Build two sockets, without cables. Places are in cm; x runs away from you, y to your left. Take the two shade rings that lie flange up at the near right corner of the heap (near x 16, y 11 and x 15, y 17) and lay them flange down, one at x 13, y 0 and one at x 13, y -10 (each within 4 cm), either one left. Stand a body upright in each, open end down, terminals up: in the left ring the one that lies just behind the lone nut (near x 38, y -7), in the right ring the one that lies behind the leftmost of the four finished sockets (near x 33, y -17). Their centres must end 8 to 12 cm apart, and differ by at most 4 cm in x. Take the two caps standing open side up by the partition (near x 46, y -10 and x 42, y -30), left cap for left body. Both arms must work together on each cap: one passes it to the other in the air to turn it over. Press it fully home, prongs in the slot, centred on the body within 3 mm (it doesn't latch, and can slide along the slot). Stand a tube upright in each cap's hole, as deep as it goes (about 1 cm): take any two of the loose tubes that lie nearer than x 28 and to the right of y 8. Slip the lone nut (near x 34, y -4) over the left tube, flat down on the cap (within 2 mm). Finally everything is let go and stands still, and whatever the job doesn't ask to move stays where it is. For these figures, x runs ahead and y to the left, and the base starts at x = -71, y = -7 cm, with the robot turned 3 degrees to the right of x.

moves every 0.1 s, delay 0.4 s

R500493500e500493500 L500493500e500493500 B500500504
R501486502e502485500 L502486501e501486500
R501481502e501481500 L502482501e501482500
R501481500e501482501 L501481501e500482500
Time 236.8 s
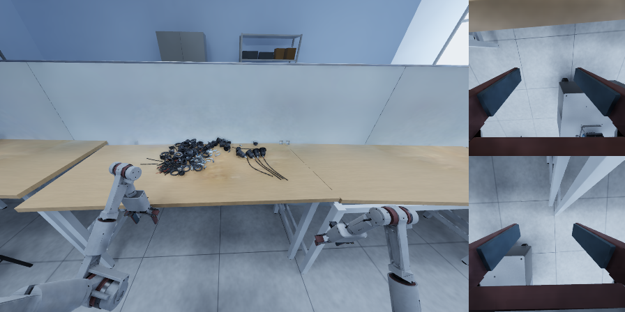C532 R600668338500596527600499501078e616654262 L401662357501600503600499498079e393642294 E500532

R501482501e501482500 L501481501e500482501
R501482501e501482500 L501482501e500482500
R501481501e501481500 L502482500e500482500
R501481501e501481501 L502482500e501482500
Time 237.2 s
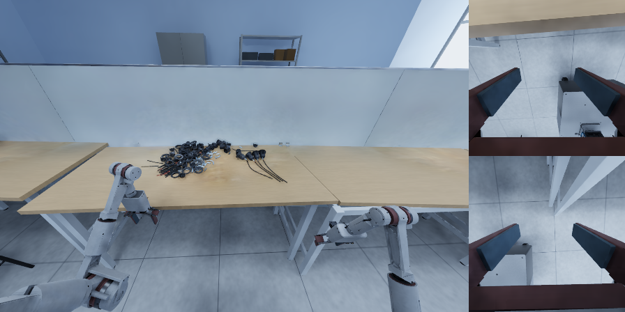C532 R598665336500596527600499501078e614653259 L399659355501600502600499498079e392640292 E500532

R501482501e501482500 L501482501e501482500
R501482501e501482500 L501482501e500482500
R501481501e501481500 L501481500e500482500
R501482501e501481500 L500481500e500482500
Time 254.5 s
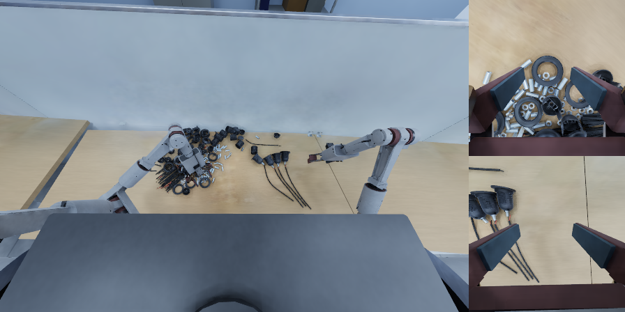C560 R600655330501596527600499500078e615642253 L464677312518596477420500440070e390635279 E500560

L500500499500500500495
L500500500500500500490
L500500500500500500490
L499499500500500500490
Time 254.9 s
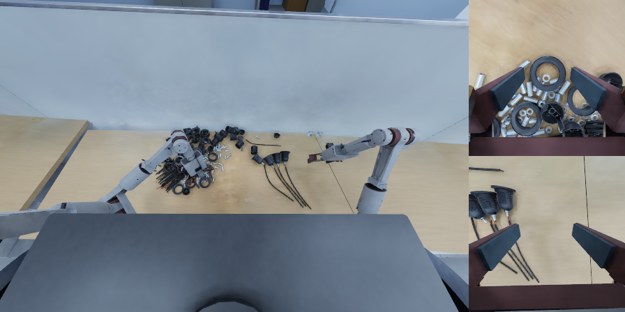C560 R600655330501596527600499500078e615642253 L464680311517596478421500439070e390636277 E500560

L500499500500500500490
L500500500500500500490
L500500500500500500490
L500499500500500500495
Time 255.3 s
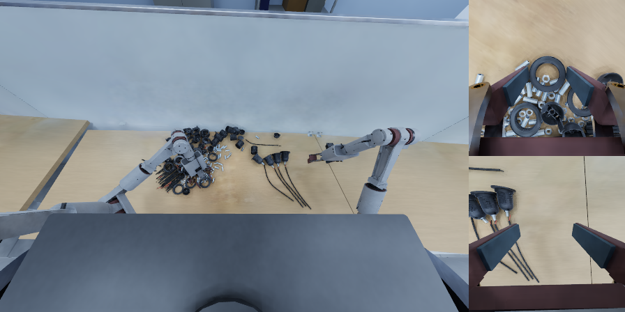C560 R600655330501596527600499500078e615642253 L464680311517596478421500439057e390636277 E500560

L500499500500500500495
L500500500500500500495
L500500500500500500505
hold
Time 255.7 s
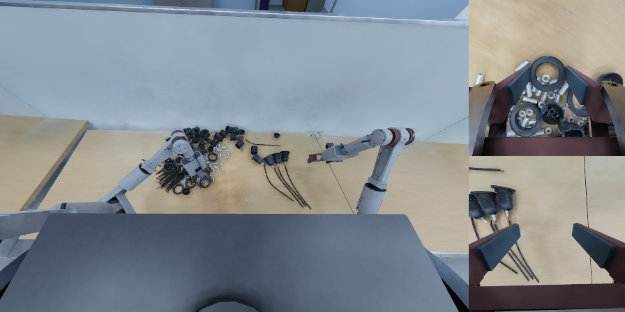C560 R600655330501596527600499500078e615642253 L464680311517596478421500439055e390636277 E500560

hold
R483500502496505508500 L500492500500500500490
R466500505492511516500 L500484500
R449498509487516522500 L505479505500500494490
R440498510483518526500 L510477509500500489490
R435497512480519526500 L515480514500500482490
R434497511477519525500 L519483518500500476490
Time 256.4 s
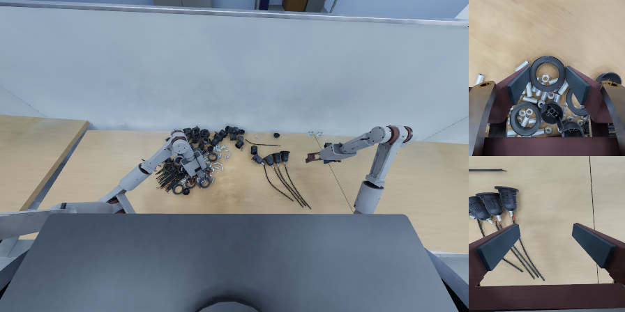C560 R595655330495597523600507494078e610642256 L464679311517596478420500440055e390636277 E500560

R433496511475517523494 L518485520500499474490
R434497511473516522494 L519485521500499473490
R435496511471515520495 L519485521501498473490
R435496510469514519500 L520485521501497474490
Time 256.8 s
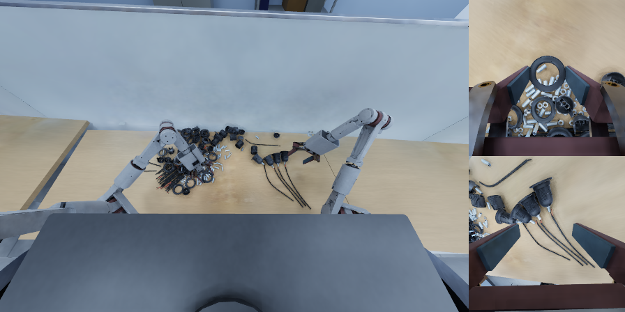C560 R571655334464593503585534461078e589639270 L470670316536591478422517440055e388636276 E500560

R435495510468512517500 L520486520501497474490
R435495510466510516500e484479521 L520485520502497473490
R437495510466507515500e494480523 L520486520502497473490
R441496508466505513500 L520485521502496473490
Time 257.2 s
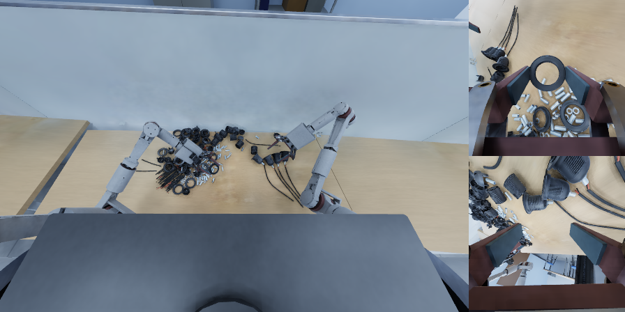C560 R544655338435573479560532427073e571631280 L479663324569569480435548441055e386639269 E500560

R451495505474503509500 L520485520502496475490
R461495501482500506500 L519486519502496476490
R476496500491500503500 L513490514501497483490
R489497498497500502500 L508493510500497489490
